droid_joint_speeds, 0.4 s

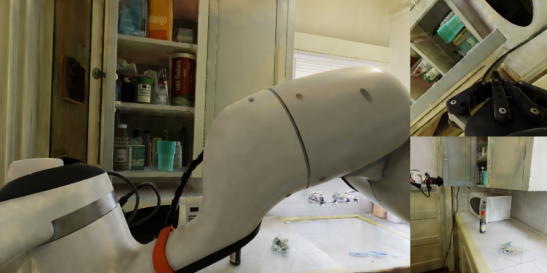R joints 62 35 -12 -77 -87 109 63, 652 494 384, 93 -37 -6, 20 63 -75, 1. Camera 89 516 529, 84 -55 0, -54 -84 5

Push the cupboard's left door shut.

[-0.01, 0.00, 0.01, 0.00, 0.00, 0.00, 0.00, 1.00]
